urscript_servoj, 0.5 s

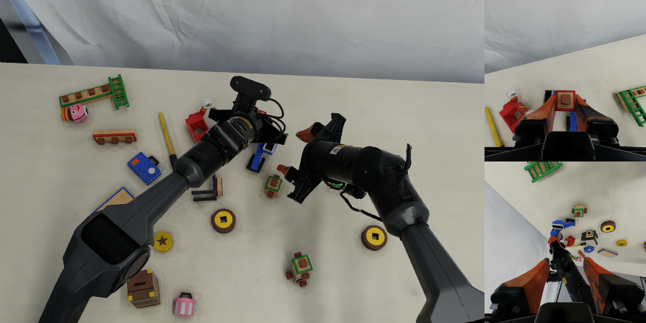R joints 7 96 -70 34 37 105, 398 -120 222, 50 46 -74, -84 45 -29, 63. L joints -40 138 -118 17 34 -27, 533 -48 119, 65 -24 -72, -35 -94 0, 31. Camera -17 -42 989, 46 2 -89, 4 -100 0
servoj([0.1229, 1.6721, -1.2253, 0.6017, 0.6496, 1.8307]) # right
rq_move(95) # right
servoj([-0.6961, 2.4022, -2.0654, 0.2955, 0.5959, -0.4739]) # left
rq_move(176) # left

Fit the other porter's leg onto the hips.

rq_move(92) # right
servoj([-0.6962, 2.3984, -2.0649, 0.2959, 0.5952, -0.4744]) # left
rq_move(255) # left
